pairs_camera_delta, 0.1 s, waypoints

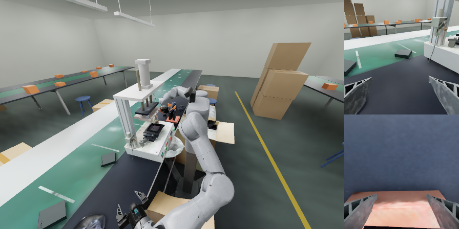R -63 42 1516, 18 84 51, 32 -54 78, 67. L -222 431 570, -67 -14 73, 72 -35 60, 83. Camera 857, 0 -85 -52

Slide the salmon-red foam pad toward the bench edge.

R: position x=+16 y=+3 z=-4 rotation rx=-0.4 ry=+0.3 rz=+0.4 grip=-1
